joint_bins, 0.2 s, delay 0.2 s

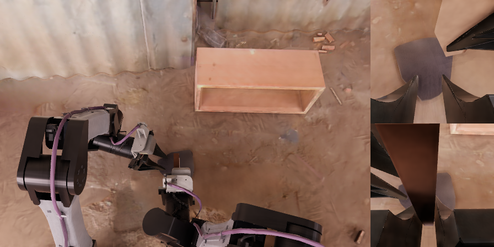R joints 72 103 26 46 69 28, 237 19 58, 98 2 -18, 2 -100 1, 13. L joints -4 118 62 -55 71 111, 276 60 35, -18 -93 -31, -98 19 0, 32. Camera -1 6 864, 43 -1 -90, 0 -100 1

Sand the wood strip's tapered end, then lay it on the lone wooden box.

128 128 128 128 128 128 0 128 128 128 128 128 128 92
